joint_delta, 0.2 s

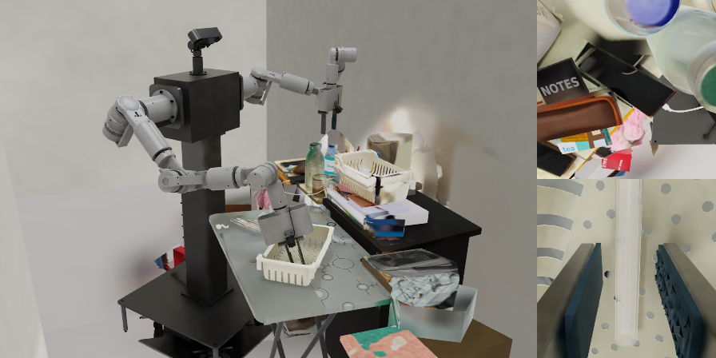R joints -38 84 74 -54 19 85 62, 633 -272 34, 30 8 -95, -75 -60 -29, 24. L joints -157 -53 131 -101 103 -126 127, 357 434 285, -1 -1 -100, 3 -100 1, 94. Camera 1381 -1537 856, -53 78 -34, 83 56 0

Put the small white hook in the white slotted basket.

R500500500501501500495499
